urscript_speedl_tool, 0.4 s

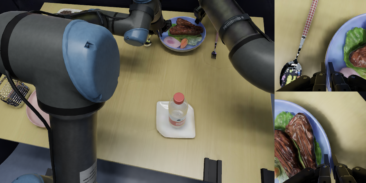R 222 706 725, -24 97 -6, 75 22 62, 7. L 38 708 660, 19 94 29, 98 -21 2, 6. Camera 760, -8 89 46, 100 9 0

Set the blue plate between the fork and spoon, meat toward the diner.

speedl(in_tool([-0.003, 0.012, 0.022, 0.00, 0.00, -0.01]), a=5) # right
rq_move(255) # right
speedl(in_tool([-0.007, 0.002, 0.025, 0.00, 0.00, -0.02]), a=5) # left
rq_move(254) # left
